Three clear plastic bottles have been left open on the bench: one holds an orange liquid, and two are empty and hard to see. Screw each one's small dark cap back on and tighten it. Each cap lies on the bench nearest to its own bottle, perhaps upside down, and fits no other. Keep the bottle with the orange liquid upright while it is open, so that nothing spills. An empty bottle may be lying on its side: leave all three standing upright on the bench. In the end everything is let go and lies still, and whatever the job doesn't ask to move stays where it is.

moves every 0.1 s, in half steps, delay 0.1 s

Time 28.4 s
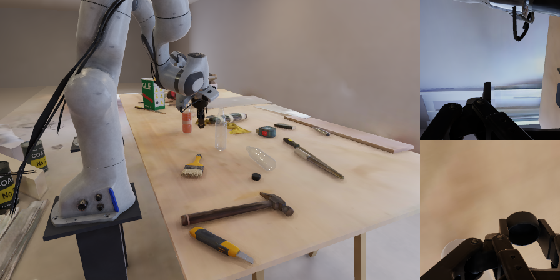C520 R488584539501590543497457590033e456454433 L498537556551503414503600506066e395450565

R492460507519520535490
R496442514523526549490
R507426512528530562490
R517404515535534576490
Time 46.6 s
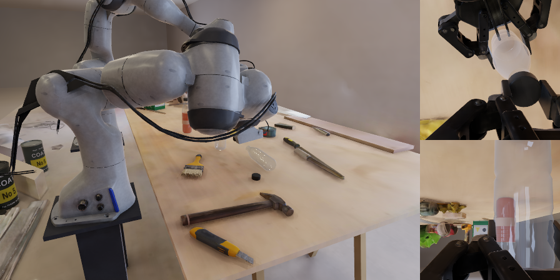C520 R510589532451548573417500444053e500517383 L510562532498600501402498479032e401452546

L501540494497496496490
L499544497497496496490
L500538500497496496490
L500530500497496496490
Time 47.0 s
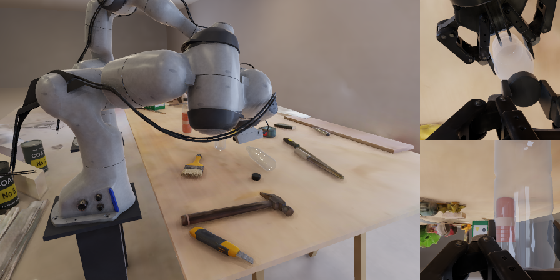C520 R510589532451548572417500444053e500517383 L511566531498600501402498479033e403452546

L500524500497496496490
L500522500497504496490
L499520502497512496490
L500520500497536496490
L500520500497558496490
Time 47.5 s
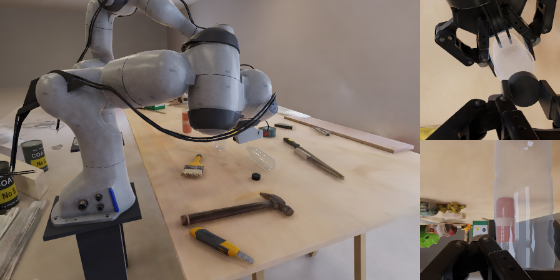C520 R510589532451548572417500444053e500517383 L511566531498600501401498486033e403452546

L500520500497572496490
L500520500497580496490
L500520500497584496490
L500520500497584496490
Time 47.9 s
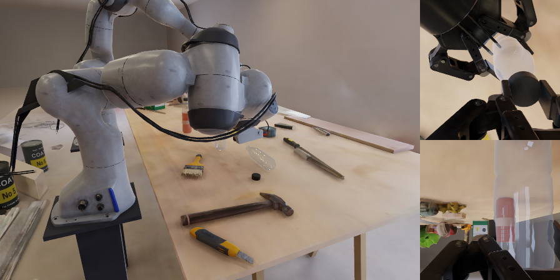C520 R510589532451548572417500444053e500517383 L511566531498600501403498525033e403452546

L500520500497584496490
L500520500497586496490
L500520500497586496490
L500520500497586496490
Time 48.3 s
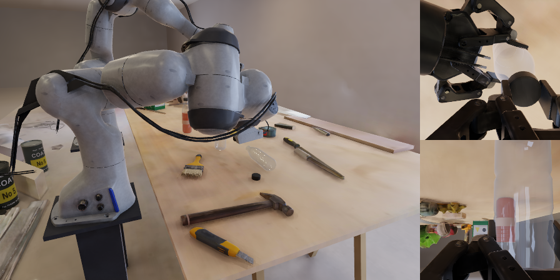C520 R510589532451548572417500444053e500517383 L511566531499600500423499563033e403452547

L498520499499586497490
L497520501499588497490
L497520501499588497490
L496520500499588497490
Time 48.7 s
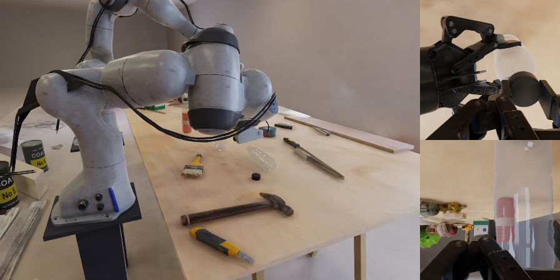C520 R510589532451548573417500444053e500517383 L512566531499600500456500590033e403452548

L500500500500500500490
L500500500500500500490
L500500500500492500490
hold
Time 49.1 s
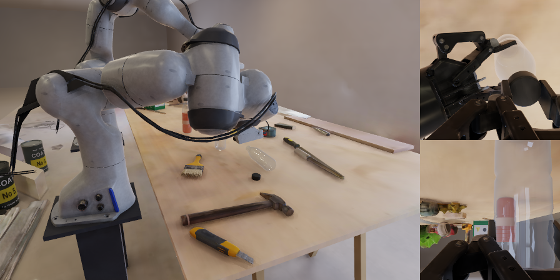C520 R510589532451548573417500444053e500517383 L512566531500600500468500595032e403452548

hold
L500506500500486500490
L500510500501478498490
L500516500501474498490
L500520500501472498490
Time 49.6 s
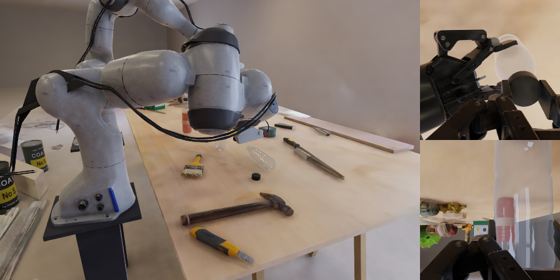C520 R510589532451548573417500444053e500517383 L512566531500600500461500592032e403452548

L500520500501474498490
L502520501501478498490
L502520501501486498490
L502520501501490498490
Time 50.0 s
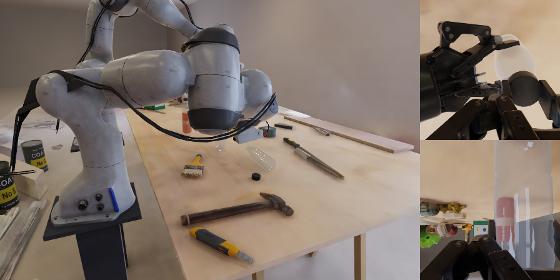C520 R510589532451548573417500444053e500517383 L512566531499600500452500588032e403452548

L502520501501520498490
L502520501499546497490
L501520498499568497490
L501520498499578497490
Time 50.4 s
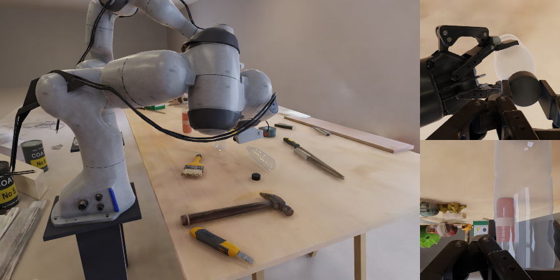C520 R510589532451548573417500444053e500517383 L512566531500600500466500594032e403452548

L501520498499582497490
L500500500500500500490
L500500500500500500490
L500500500500494500490
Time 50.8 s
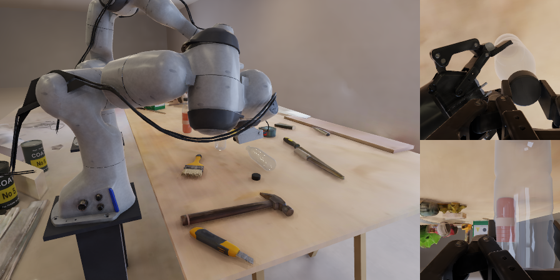C520 R510589532451548573417500444053e500517383 L512566531500600500486500599032e403452548

hold
hold
L500502500500516500490
L500504500501536498490
L501504498501556498490
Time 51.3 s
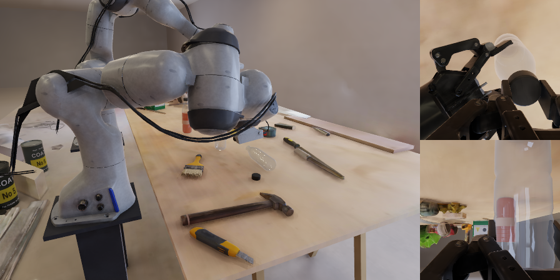C520 R510589532451548573417500444053e500517383 L512566531500600500490500599032e403452548

L499504497501568498490
R496500498500500500535 L499504497500554500533
R494500499500500500535 L497504496500536500533
R494500499500498500535 L497504496500524500533
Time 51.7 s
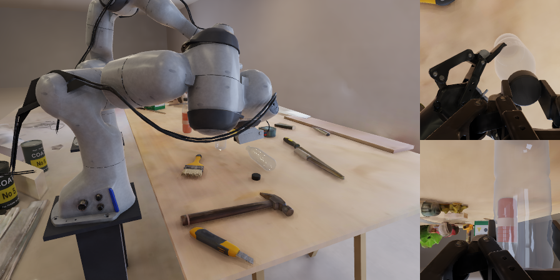C520 R510589532451548573417500444060e500517382 L512566531500600500513500599039e403452548

R496496503499500502528 L497504496500514500526
R504484502502500501519 L496504498500508500517
R509478500502500501509 L498504499500506500508
R518468486 L498504499
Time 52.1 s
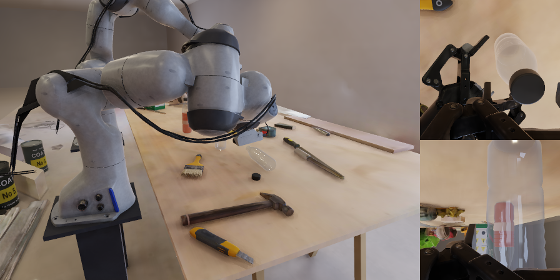C520 R509591531451549572417499444088e499517382 L512566530500600501517499599065e403452548

R528458473 L496504498
R554436437498502499500 L496500498
R575416407494504499500 L496498498
R587414382471512500500 L496488498
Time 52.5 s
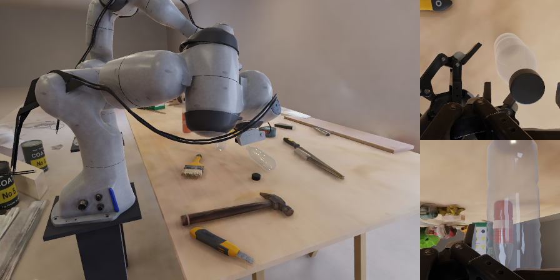C520 R514587525451549572417499444088e497514378 L512566530500600501517499598065e403452548

R591420368451520501500 L498476499
R583434367432530499489e431294509 L498454499497510501500
R577444370421534498489e424274544 L496436498497516501500
R568458371416538496484 L498434495494540499512
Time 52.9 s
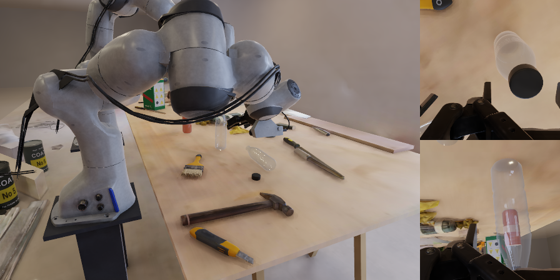C520 R529580505458564565411486456076e489499372 L513562530501600501520499598065e403452549

R563466368415542493494 L501440489490564498512
R558482364415548488489 L502456481488580497520
R553496359418554486500 L503472475486588496510
R541514362419558479495 L503486470485592495510
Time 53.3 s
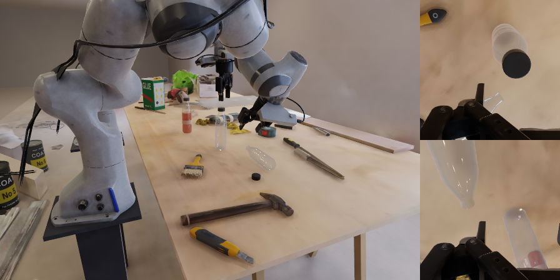C520 R538579485471586542404477483066e480476380 L515555529503600498553500585086e401451549

R532528367421562476500 L504494469486594493500
R522546384426562469500 L504500469486586491500
R515556403431560463500 L504504469486580491500
R504564431451544468500e461450605 L506508469489564490500
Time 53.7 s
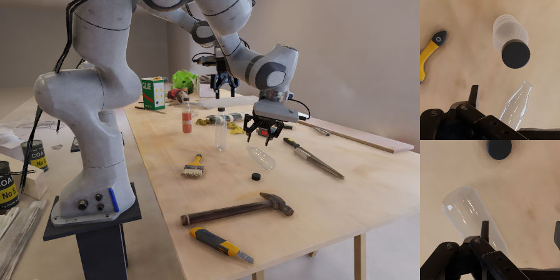C520 R543588465489599512403486518065e472462393 L515554526503600492584502554087e401451550

R496570456472530476500 L505512471489550490500
R495554478487518485500 L505514476490532493500
R498542490497512492500 L503516479492520494500
R500520504501508494500 L503514484493510497500
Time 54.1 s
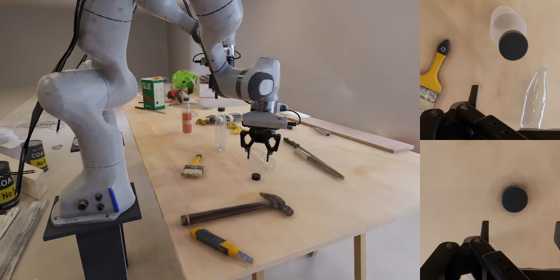C520 R542598457498600498404498529065e470459402 L516554524503599489593501536087e401451550

R503506517504506495500 L502512487493506497500
R501500525504506495500 L502510487493504497500
R500496529506504496500 L502508490493502497500
R500496529506504496500 L502508490495502497500
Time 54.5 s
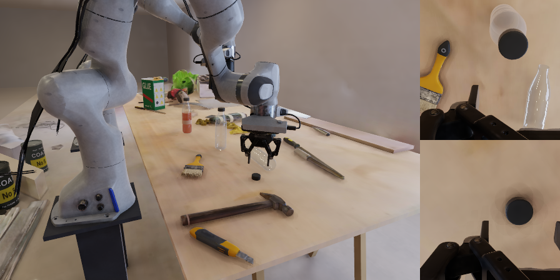C520 R542600455498600498404499530065e471459402 L516555524503599489594501534087e401451550

R499496526505504498500 L501508489495502497500
R499496526505504498500 L501508489495502497500
R499496526505504498500 L501508489495502497500
R499496526505504498500 L502508490495502497500
R499496526505504498500 L502508490495502497500
R499496526505504498500 L502508492495502497500
R498496523504504497500 L502508492495502497500
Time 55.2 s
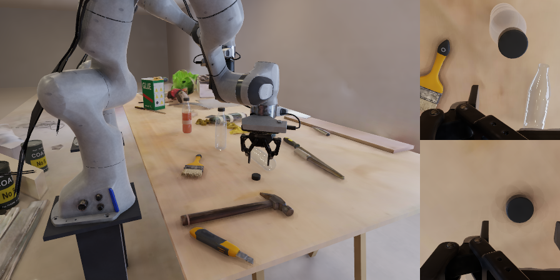C520 R542599456499600499405500530065e471460402 L516555523503599489594501534087e401451550

R496498518 L499508493
R497498512 L499506493
R497498505 L499506493
L499506493
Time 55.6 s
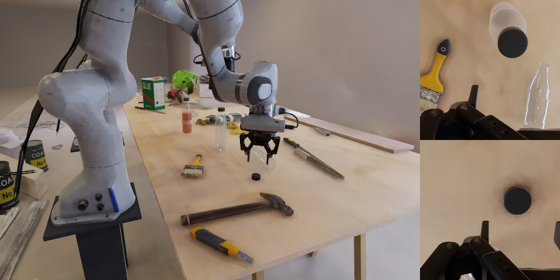C520 R542599458500600500405500531065e471460403 L516555523504599488594501533087e401451550

L499506493
L499506493
L498506495
L498504499
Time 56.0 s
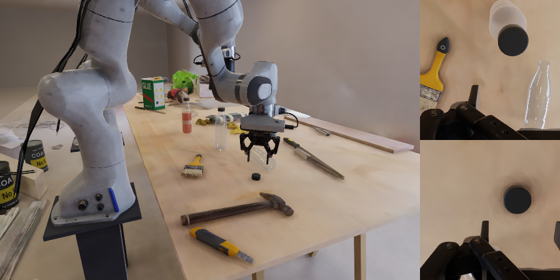C520 R542599459500600500405500531065e471460403 L516555522504599487594500533087e401451550

hold
hold
hold
hold
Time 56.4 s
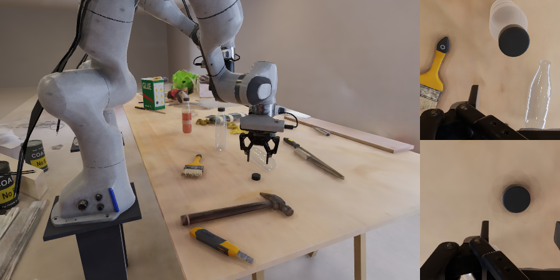C520 R542599459500600500405500531065e471460403 L516556522504599486594500533087e401451550

hold
R498504495500506500500
R497508492500510500500
R494516484500528500500
R493524477500546500500
R494540475500552500500
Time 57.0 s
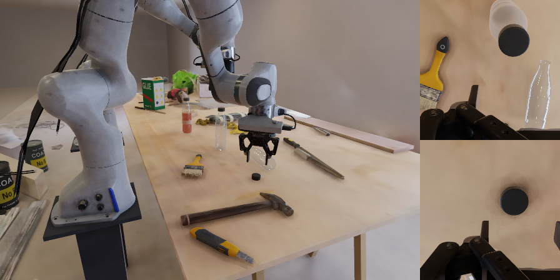C520 R541601458500600501410499543065e472460403 L516556522504599486594500533087e401451550

R497552479498550499500
R498554490498532499500
R500556500497518501500
R502548505499506502500
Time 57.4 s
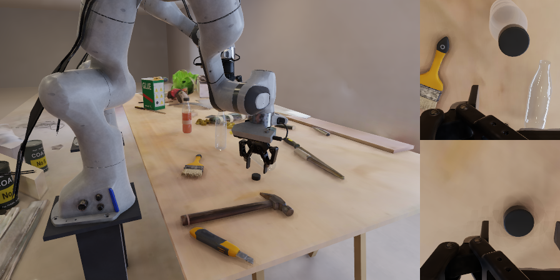C520 R540607454500600500420500560065e473461403 L516556522504599486594500533087e401451550

R505540504
R510530502
R514524502
R514518502
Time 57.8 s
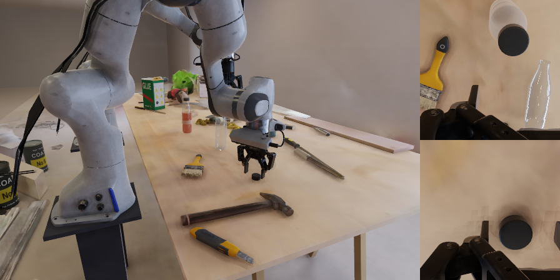C520 R539611454499600501421499561065e476463403 L516556522505599486594500533087e401451550

R514516502
R514514504
R514512504
R514512504498500499494
R513512502498500499494
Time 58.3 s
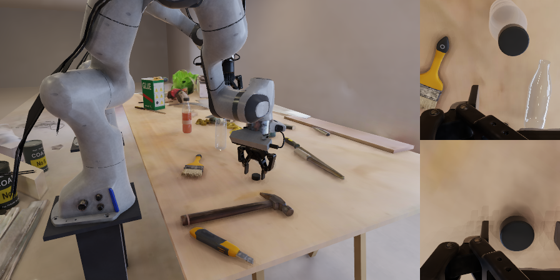C520 R539611455499600501421499562065e476464403 L516556522505599486594500533087e401451550

R513512502498498499490
R513512502498498499494
R513510502498498499491
R511510501498498499495
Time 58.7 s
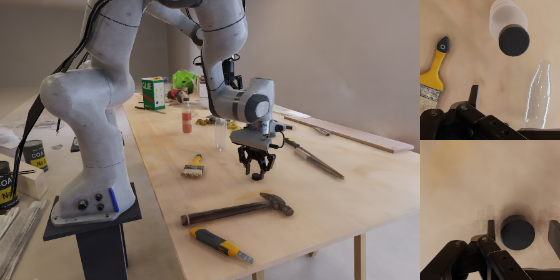C520 R539611455499600501421499562054e476464403 L516556522505599486594500533087e401451550

R511510501498498499491
R511510501498498499495
R511510501498498499460
R511512501497498501460
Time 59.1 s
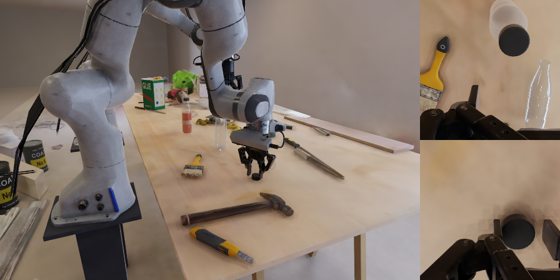C520 R539611455500600501421499561042e476464403 L516556522505599486594500533087e401451550

R508510502497500501460
R507510503497500501468
R507504503497500501468 L505502494
R507498503497500501468 L509502486
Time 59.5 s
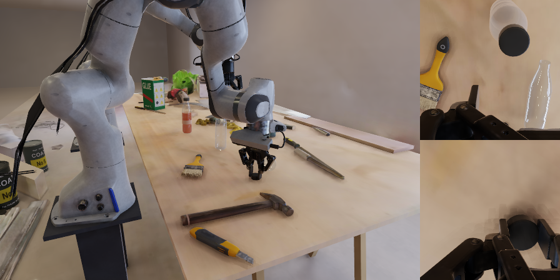C520 R540612455500600501421500561032e477464404 L516556522505599486594500533087e401451550

R508476502497498501490 L523504471
R509452500497496501490 L537506455
R519422489497464501490 L562514434
R524400472496430503490 L585524419
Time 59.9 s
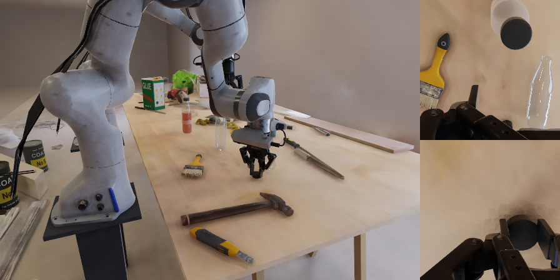C520 R542608456501600502418500558032e475462403 L517555518505599486595500532087e403453549

R537390455496402503490 L605540410
R544388445496386503490e441462479 L616554409502498501500
R551388449496380503490e451470481 L621570413
R554386457496378503490 L623582419
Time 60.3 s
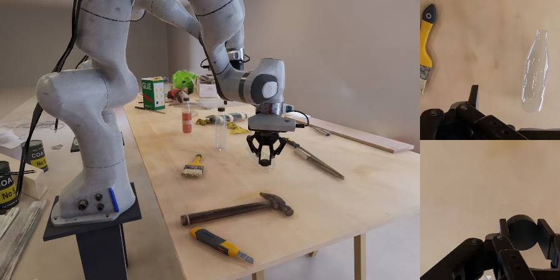C520 R550593450502600501401502510032e469458399 L528559505506599484595500532087e414459547

R557378467498378504490 L620594429
R559372477497380505490 L615604435
R560368486499388506490 L599614450
R557368496501396507490 L585622461505498503500
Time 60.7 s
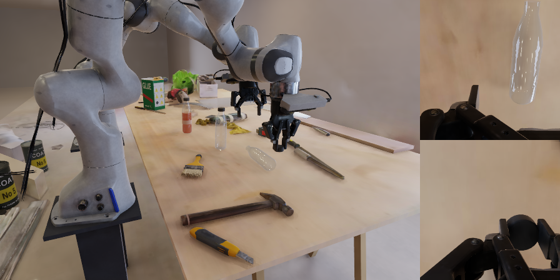C520 R560575445503600498412502452032e465456396 L541571496506598483595500532087e427472543

R549378508503418508490e499502493 L562614476
R542390513505438509490e506504496 L548602487506498501500
R529416514507460508490 L538576494505498498500
R517438515507476508490 L533556496506498496500
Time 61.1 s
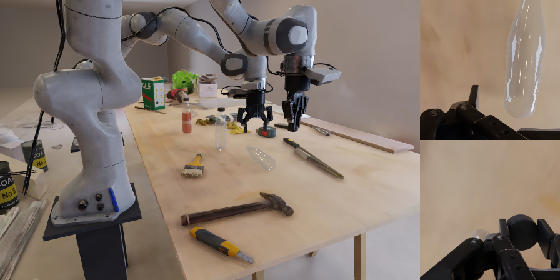C520 R569558445504600497434500425032e464456395 L545586493503598481595503532087e435482542

R504464515506486510490 L528534498507498494500
R496482514506490510490 L525522499509500495500
R491492514508492511490 L523516498509500495500
R490494511507494508490 L523516498509500495500
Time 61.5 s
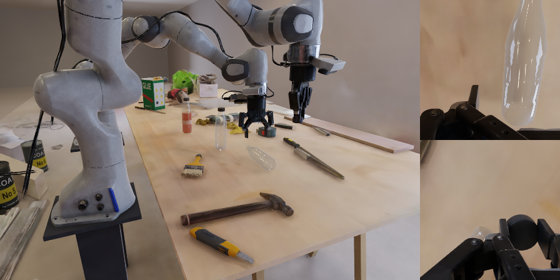C520 R570555445504600497437500423032e464456395 L546588493503598481595503532087e437484542

R490494511507494508490 L521516497508500497500
R491492509507494508490 L521518499508500497500
R491492509507494508490 L519518498508498497500
R491492509507494508490 L519520498508500497500
R491492509506494507490 L519520498508500497500
R491490509506494507490 L519520498508500497500
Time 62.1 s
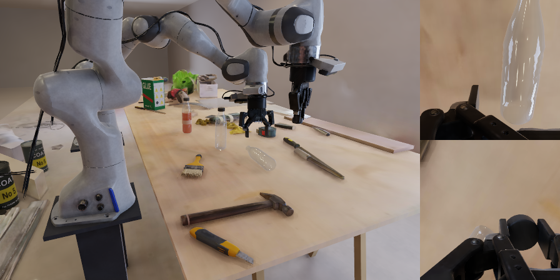C520 R570555446503600498437500422032e465456395 L547588493504598481595503532087e437484541

R494492508506496507490 L519520498508500497500
R494492508504496506490 L519520498508500497500
R494494508504498506490 L517518497508498497500
R494494508505498504490 L514512498
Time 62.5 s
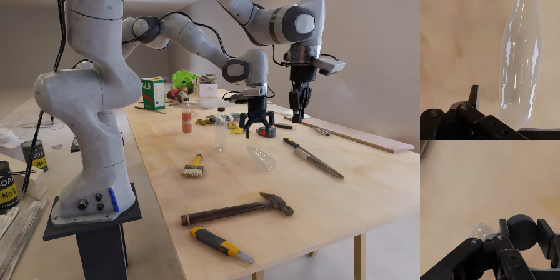C520 R570555446502600498438500422032e465457395 L548590493504599484595501532087e437486541

R494494508505498504490 L510504498
R494494508505498504490 L508498502
R495494506505498504490 L506496505
R495494506503496504490 L503498504
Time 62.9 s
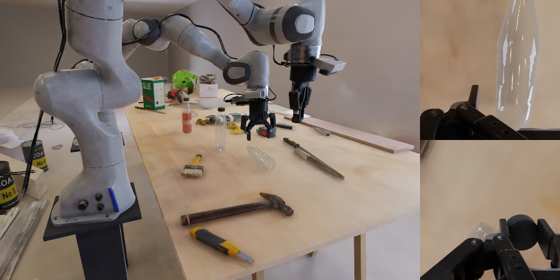C520 R570555446502600499437500422032e465457395 L549590492505599485595500532087e438487539

R495494506503496504490
R495494506503496504490
R495494506503498504490
R493494506
R494494504
R494496504
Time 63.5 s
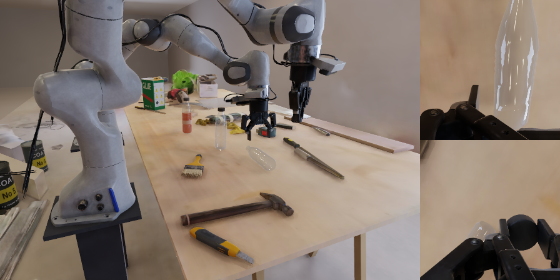C520 R570555447502600499438500422032e465457395 L549590492505599485595500533087e438487539

R495496502
R495496502
R495496502 L499508502
R495496502 L499516502
R496496503 L499536502
R497496501 L499552502
L503566499
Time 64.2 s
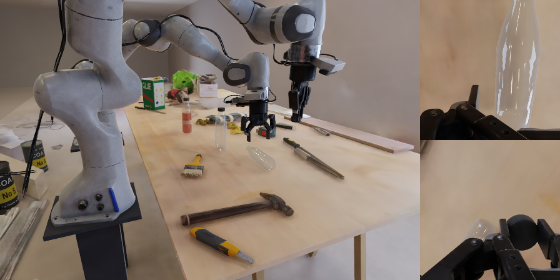C520 R569554447500600500438500421032e465457395 L548594493504599486595501533087e439489539

L505574498
L505570498
L506562496
L508544497
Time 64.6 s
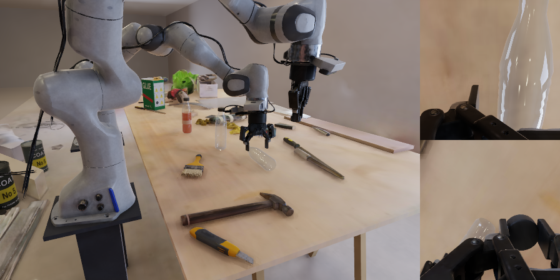C520 R569554447500600500438500421032e465457395 L548605493504599486594501533087e441493539

L509528495
L510516498
L510510498
L508508497
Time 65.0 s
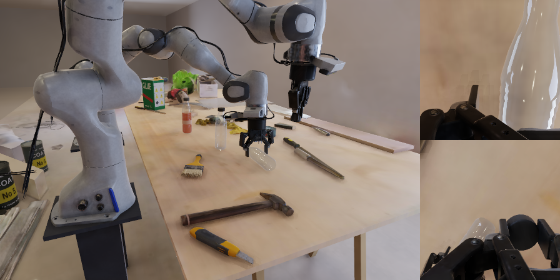C520 R569554447500600500438500421032e465457395 L548609493504599486594501533087e442496539

L508506497
L507504499499500497493
L507502499499500497493
L507500499499500497489
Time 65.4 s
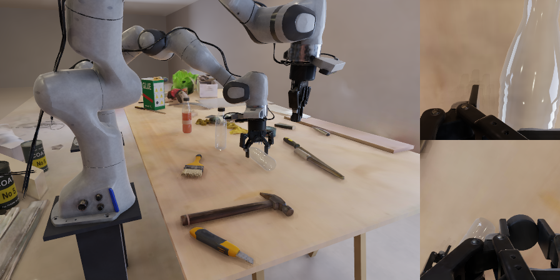C520 R569554447500600500438500421032e465457395 L548610493504599486594501533080e442497539

L505500498498500499495
L505500498498500499490
L504500497498500499495
L503500499500502500490
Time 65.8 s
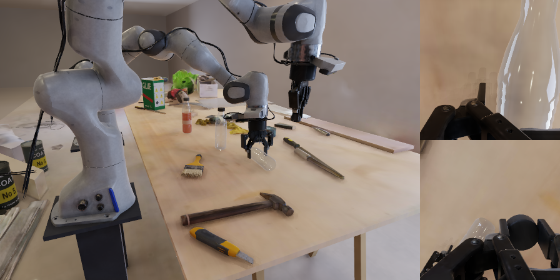C520 R569554447500600500438500421032e465457395 L549610493504599486594501533069e442497538

L501500498500502500495
L501500498500502500460
L500500500500500500460
L500500500500500500460
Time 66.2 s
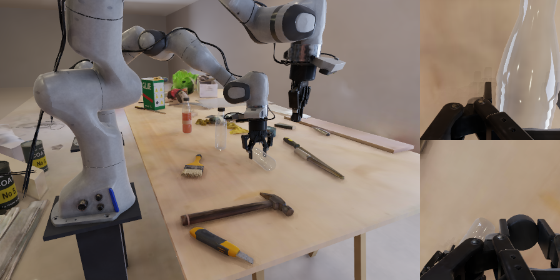C520 R569554447500600500438500421032e465457395 L549610493504599486594500533059e442497538

L500500500500500500460
L500496500500500500460
L500490500500500500460
R501498503 L500466500500500500460
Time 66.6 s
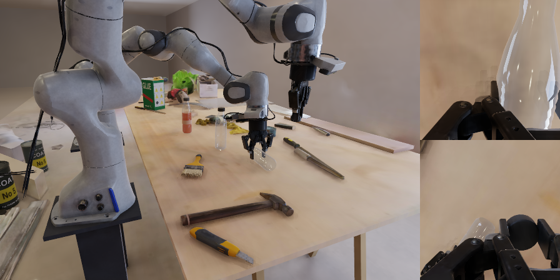C520 R569554447500600500438500421032e465457395 L549609493505599486594500533053e442497538

R500494504 L499442502
R499480517 L498422495517514488490
R498466528 L494408488533528476490
R496446545 L491408482555542464490
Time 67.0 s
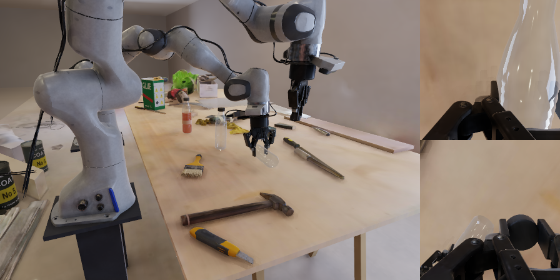C520 R569552449500600501439500421032e465456396 L552603492510599491596493527053e440495535

R496430556 L485414475569550457490
R491418571 L482422478578552457490
R486410580 L483430485583552460490
R478412589496504498490 L486436498587550466490
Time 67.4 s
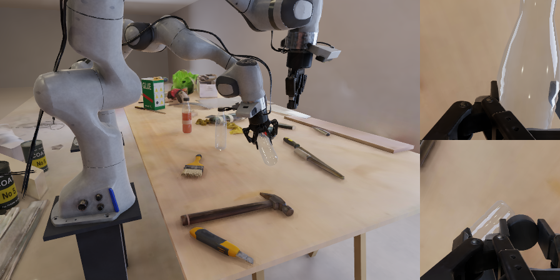C520 R567542458499600502441501420032e464456399 L554592486535590524594466492053e433489522

R473416594496506498490 L490442506592548470490
R464434596496506498490 L491450520597540477490
R456450597496508498490 L493456523600536481490
R446482592496508498490e477484549 L498470528605528483490
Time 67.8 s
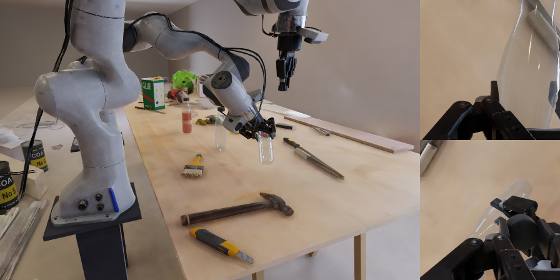C520 R561531474499600502441501419032e463454404 L554582484558563551580465452053e425490508

R438506588496508498490e473484547 L502480529611524486490
R436542569495508497490 L507504528602516491490
R439572553495508496490 L510526525591510495490
R459598529496510494490 L513544524562504500490
